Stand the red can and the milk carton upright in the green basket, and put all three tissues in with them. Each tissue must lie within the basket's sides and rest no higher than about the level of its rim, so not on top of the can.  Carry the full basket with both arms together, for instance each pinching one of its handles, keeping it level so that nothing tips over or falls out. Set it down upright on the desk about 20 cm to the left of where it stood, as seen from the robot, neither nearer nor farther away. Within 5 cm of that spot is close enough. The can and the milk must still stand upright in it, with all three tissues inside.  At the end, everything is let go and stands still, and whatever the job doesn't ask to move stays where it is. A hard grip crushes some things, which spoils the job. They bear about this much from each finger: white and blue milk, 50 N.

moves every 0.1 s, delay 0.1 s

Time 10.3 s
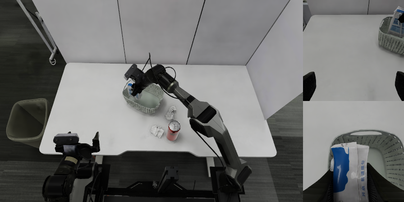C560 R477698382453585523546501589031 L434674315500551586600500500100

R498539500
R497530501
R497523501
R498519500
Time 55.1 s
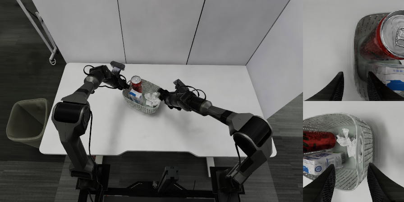C560 R513701369463577552571559463038 L463706393529589534587489453028

R501505501
R500503500
hold
hold
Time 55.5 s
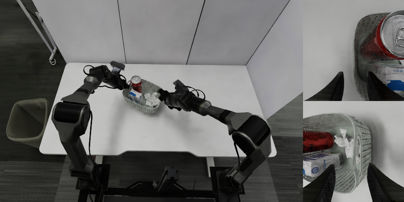C560 R514703369463578551572559463038 L463706393529589534587489453028

hold
R496507506 L503510504
R492514511 L506521508
R490518515 L508525510
R490518516 L508524511
R491514514 L509519510
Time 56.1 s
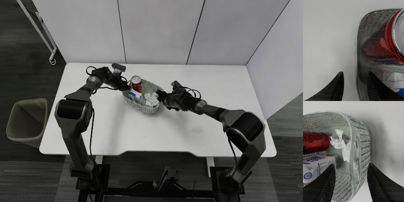C560 R512709372464579550573557462038 L464712394529590532588488453028

R491511513 L508515509
R494504509 L506509506
R496499506 L504503505
R498496504 L503499504
